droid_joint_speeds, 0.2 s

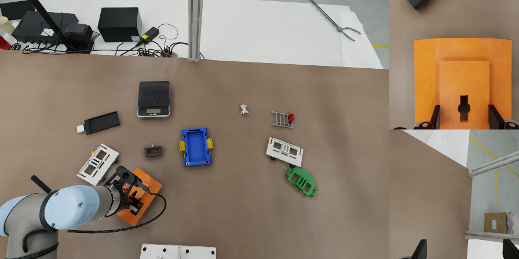R joints 84 -78 82 -67 92 4, 687 -882 286, 41 -59 -70, 9 -73 67, 88. L joints -16 -107 -113 -99 -94 -49, 268 178 60, 11 -7 -99, -51 -86 0, 58. Camera 255 -28 725, 40 -1 -92, 4 -100 3

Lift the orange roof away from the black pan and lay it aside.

[0.00, 0.00, 0.00, 0.00, 0.00, 0.00, 0.00, 0.00, 0.00, 0.02, -0.02, 0.00, 0.00, 0.80]
